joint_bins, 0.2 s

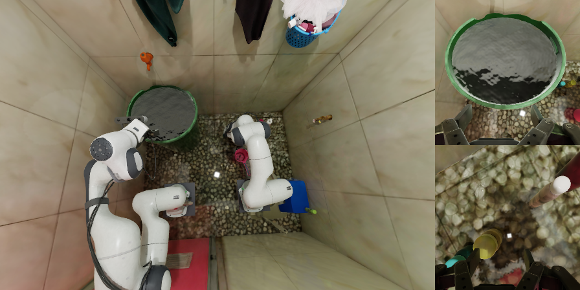R joints 11 72 -5 -102 28 181 11, 572 -268 159, 14 -7 -99, -48 -87 -1, 70. L joints 5 -64 7 -162 3 126 7, 351 340 812, 48 1 -88, 3 -100 0, 87. Camera 69 -5 1544, 25 -3 -97, -6 -100 2

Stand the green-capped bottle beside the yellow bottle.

99 116 136 105 126 139 113 168 128 128 128 128 128 128 128 254
